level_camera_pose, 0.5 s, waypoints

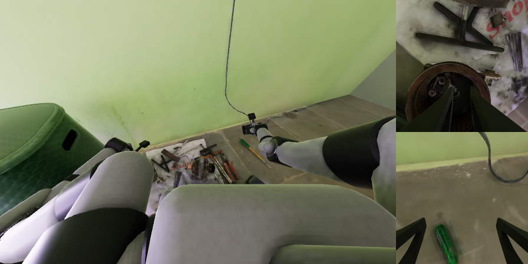R 401 596 627, 13 67 73, 98 -22 3, 89. L -319 611 337, 27 95 15, 89 -19 -42, 21. Base. Camera 750, 0 71 70, 100 0 0
R600649407513567573598478503089 L420653334527595515589481458021 B500500500

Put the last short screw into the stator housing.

R600649407513568573598478503089 L434650334517598513592489461013
